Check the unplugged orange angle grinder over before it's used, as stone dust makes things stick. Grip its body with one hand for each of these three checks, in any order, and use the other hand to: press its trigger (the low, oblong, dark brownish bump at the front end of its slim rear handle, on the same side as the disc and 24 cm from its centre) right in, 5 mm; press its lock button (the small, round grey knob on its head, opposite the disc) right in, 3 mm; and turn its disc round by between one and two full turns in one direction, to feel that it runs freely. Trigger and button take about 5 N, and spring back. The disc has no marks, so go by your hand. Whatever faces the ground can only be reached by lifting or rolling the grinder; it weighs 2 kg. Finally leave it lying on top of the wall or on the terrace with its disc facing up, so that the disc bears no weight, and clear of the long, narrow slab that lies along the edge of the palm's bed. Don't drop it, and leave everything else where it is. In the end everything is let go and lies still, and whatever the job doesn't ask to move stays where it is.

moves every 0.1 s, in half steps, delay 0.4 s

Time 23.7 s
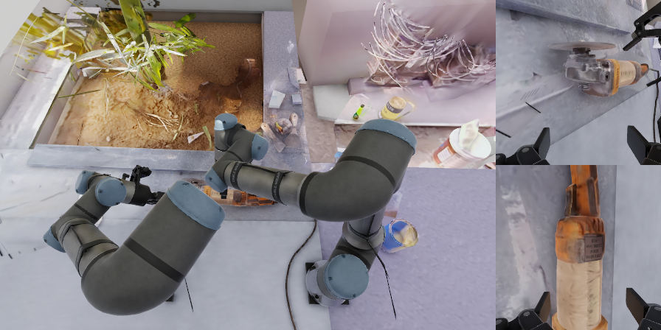C561 R480744355494591459501459409088 L436740341569572507572433482088

R497500507480498500500
R497502506480498500500
R497500506482498501500
R497500504488498500500
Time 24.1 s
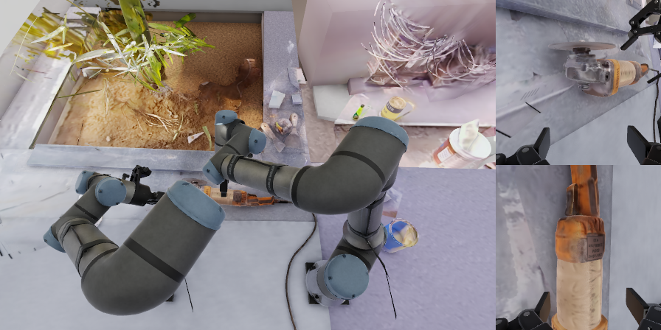C561 R480744355495587452502452412088 L436740341569572507572433482088

R497500504492498500500
hold
hold
hold
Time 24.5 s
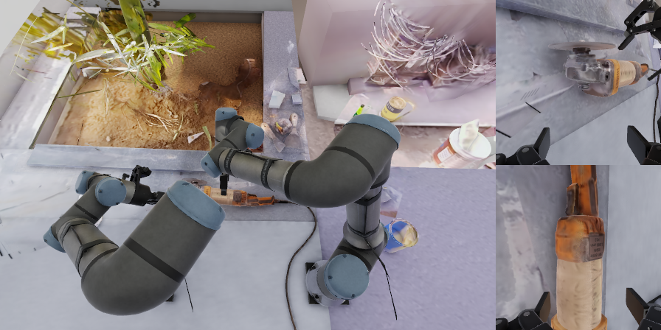C561 R480745356495583445503445417088 L436740341569572507572433482088

hold
hold
hold
hold
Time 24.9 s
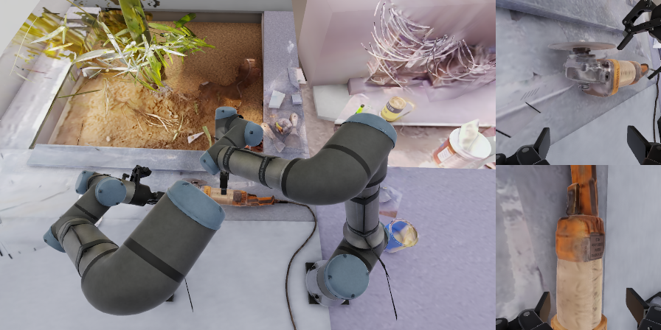C561 R480745356496582443503443418088 L436740341569572507572433482088

hold
R500506498500504500500 L507508503500500498460
R500510498502506498500 L515518509500500498460
R500516498500508498500 L520526514500502498460
R501520496501508496500 L525532517
R501522496501508496500 L527534517500502498460
